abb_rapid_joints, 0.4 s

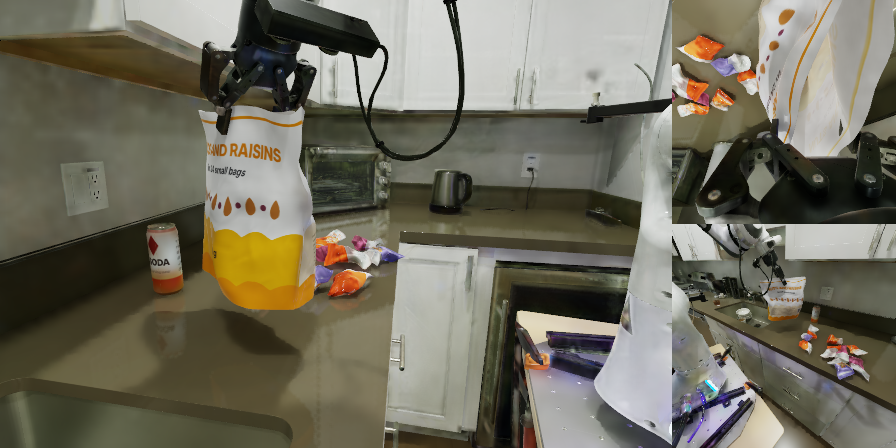R joints -12 -19 26 -137 -19 141 58, 536 94 320, 44 -24 -87, 48 88 0, 72. Camera 237 527 307, 36 -91 -22, -93 -37 2
MoveAbsJ [-11.9,-19.3,26.4,-136.6,-19.2,141.2,57.8], vmax, fine, tool0;
g_MoveTo 71.6;

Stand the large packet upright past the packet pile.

MoveAbsJ [-11.8,-20.0,21.8,-138.2,-17.8,143.7,51.0], vmax, fine, tool0;
g_MoveTo 31.5;
